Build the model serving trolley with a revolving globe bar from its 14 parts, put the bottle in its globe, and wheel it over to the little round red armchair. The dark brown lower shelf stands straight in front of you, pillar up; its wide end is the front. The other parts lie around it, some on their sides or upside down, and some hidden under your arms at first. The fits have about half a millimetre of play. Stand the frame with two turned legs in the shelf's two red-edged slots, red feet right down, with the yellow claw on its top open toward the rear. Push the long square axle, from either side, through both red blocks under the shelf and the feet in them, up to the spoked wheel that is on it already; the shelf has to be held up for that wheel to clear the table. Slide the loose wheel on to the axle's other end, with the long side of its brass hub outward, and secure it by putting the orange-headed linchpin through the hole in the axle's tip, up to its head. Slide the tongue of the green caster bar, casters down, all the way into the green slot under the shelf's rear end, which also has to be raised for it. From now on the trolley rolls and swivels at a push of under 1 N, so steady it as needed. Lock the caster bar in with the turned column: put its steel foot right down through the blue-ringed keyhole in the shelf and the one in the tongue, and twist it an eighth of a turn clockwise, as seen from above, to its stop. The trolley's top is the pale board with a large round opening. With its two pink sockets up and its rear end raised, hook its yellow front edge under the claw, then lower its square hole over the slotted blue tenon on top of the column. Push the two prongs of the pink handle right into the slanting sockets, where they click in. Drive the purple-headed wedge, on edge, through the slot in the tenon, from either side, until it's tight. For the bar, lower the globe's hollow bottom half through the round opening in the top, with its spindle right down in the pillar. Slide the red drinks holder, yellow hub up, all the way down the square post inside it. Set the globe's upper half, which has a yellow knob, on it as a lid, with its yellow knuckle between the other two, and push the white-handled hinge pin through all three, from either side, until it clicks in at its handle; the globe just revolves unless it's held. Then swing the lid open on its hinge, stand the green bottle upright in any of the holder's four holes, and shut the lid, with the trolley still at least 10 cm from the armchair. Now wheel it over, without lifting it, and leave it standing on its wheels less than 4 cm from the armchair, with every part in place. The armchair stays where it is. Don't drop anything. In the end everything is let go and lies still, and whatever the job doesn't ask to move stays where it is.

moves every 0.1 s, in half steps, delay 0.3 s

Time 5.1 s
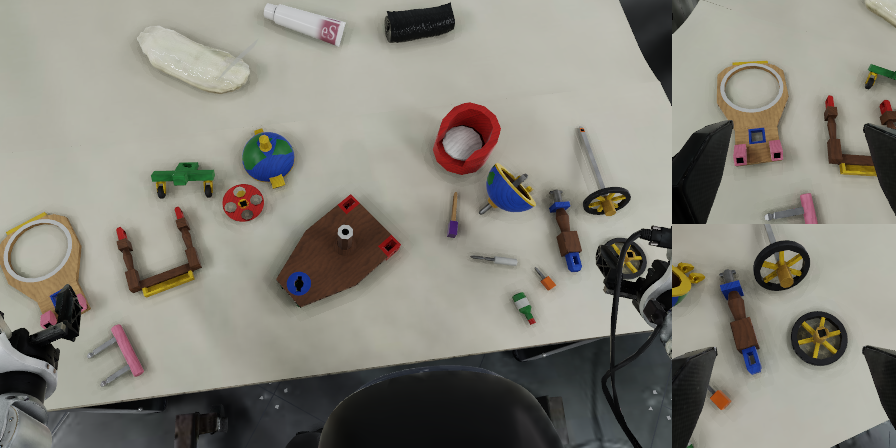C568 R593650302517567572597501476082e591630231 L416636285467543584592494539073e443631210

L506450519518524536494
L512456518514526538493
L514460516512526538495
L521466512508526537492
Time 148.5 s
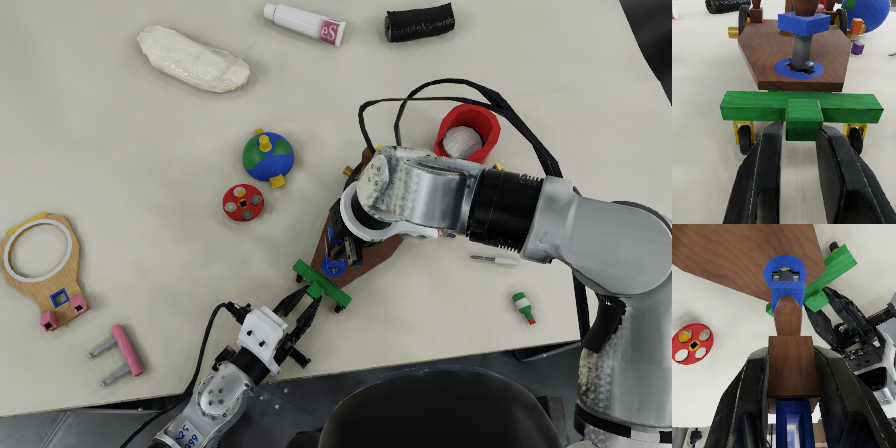C568 R498645302466594495514499401022e549586282 L493667294561511579579498439018e444637226

R500510502
R502514502e492494497
R502516502e490490497
R504522502
R500500500500500500490
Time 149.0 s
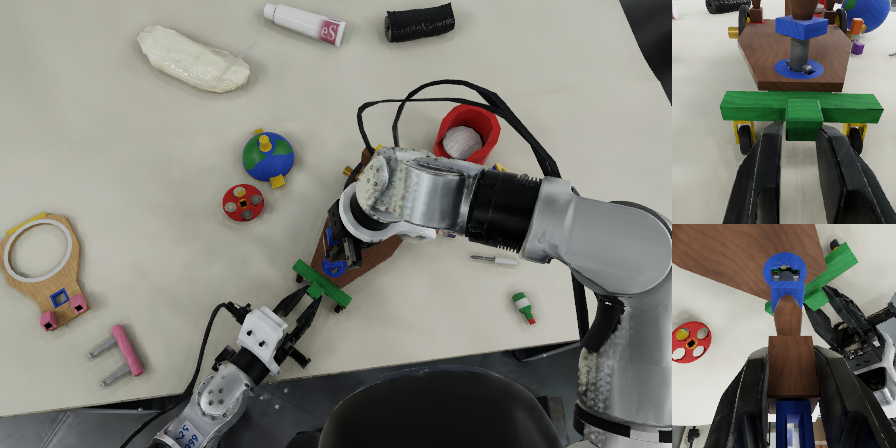C568 R497646302465593494516500401022e549586282 L493667294560511579579498439018e444637226

R500500500
hold
hold
hold
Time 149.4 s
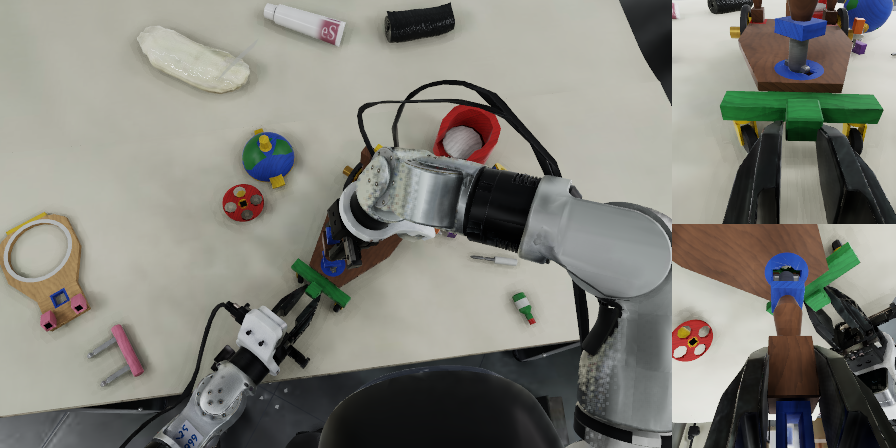C568 R497646302464593495516501401022e548585281 L493667294560512579580499440018e444637226

R502502498498502498490
R502502498496504496490
R504502498498504498490
R504502498
R504502498e495490495
R502502498e493490495
